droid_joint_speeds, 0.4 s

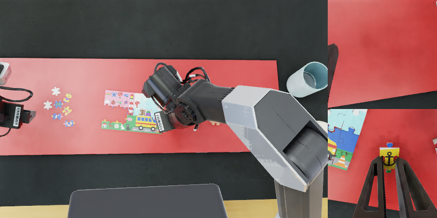R joints 41 122 -70 27 -10 26, 280 -105 38, 7 2 -100, 24 -97 0, 13. L joints -10 101 -44 7 1 2, 308 272 82, 27 -6 -96, -21 -98 1, 95. Camera 150 -3 852, 19 -9 -98, -4 -100 8

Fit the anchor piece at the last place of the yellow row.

[0.38, 0.65, -1.36, 0.81, -0.11, 1.22, 0.88, 0.00, 0.00, 0.00, 0.00, 0.00, 0.00, 0.00]
